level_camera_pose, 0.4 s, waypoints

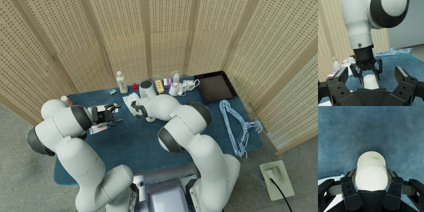R -78 1114 628, 2 100 0, 23 -1 -97, 56. L -253 984 554, 97 0 23, 22 18 -96, 85. Camera 1185, -1 85 52, 100 1 0
R480778407502600500523499403056 L437746389597500523522518404085

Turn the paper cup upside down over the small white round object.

R480779407501600500522500403059
